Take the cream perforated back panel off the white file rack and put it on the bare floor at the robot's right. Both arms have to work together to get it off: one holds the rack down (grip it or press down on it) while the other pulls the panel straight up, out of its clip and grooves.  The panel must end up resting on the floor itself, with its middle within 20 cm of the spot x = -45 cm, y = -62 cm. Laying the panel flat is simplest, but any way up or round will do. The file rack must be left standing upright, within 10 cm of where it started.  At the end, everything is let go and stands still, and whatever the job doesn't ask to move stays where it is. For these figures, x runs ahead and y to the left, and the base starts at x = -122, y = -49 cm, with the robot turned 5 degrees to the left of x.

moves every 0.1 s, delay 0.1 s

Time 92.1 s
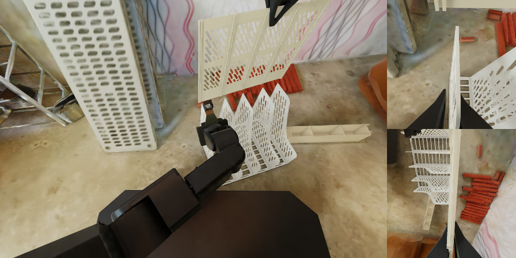C561 R549559363501600500468500595003e584486307 L509637333478571567595499531033e465600258

R524486504504502501498 L504496499500501499513
R537501502503501501498 L503493500
R543504501503502503498 L503490503
R524508497501501503498 L505489504503501499500
R520511495500499502498 L506484499503501500500
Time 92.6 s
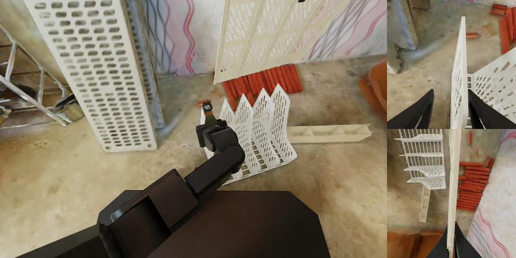C561 R564551367500600510473491596003e594483302 L509638331478573565595500532045e465601257

R524510496502498502498 L508479492503501499500
R534508498503500504498 L512476490503503499500
R526509497 L506481496503502499500
R520509495501500503498e519508491 L507482495503502499500e500502495
R525508495502499502498e521506488 L507479490503501499500e502503491
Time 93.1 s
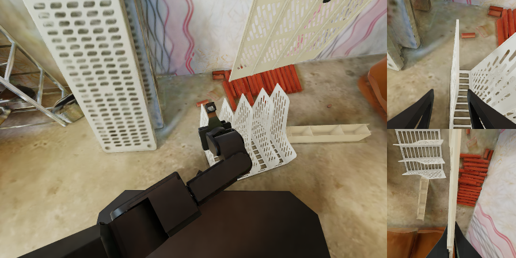C561 R577551367498599515472485595003e606489297 L511632327477572566595501532045e465601257

R539507492502500501498 L510480483501501497500
R526505494 L509486487
R518510489501500503498 L511485490502503498500e507504487
R522514485e520502483 L510482487e510505481
R535512481501499501498e525499476 L511484481499500496500
